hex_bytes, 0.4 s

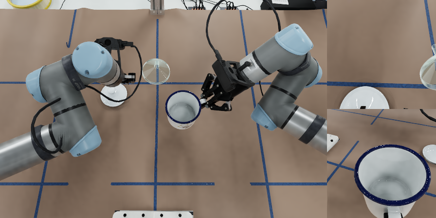R 125 633 255, -60 77 -22, -34 0 94, 15. L -156 679 363, -1 94 33, 100 2 0, 51. Camera 785, 0 94 35, 100 -1 0

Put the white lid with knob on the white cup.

800800800800800800FFE79F72C8A47FE62D808625
